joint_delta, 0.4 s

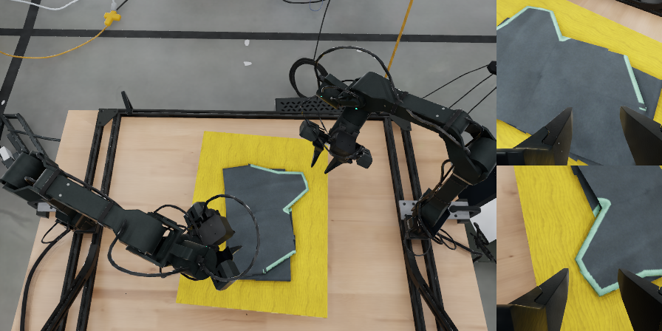R joints -41 96 77 -74 -40 -117, 111 -169 187, -49 40 -77, 33 91 27, 35. L joints -24 95 74 -33 -33 -43, -87 42 206, 29 -68 -68, -88 -47 9, 34. Camera -286 8 1040, 42 1 -91, 2 -100 0

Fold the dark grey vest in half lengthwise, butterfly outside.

R587621666402655359499 L514730799325548448499
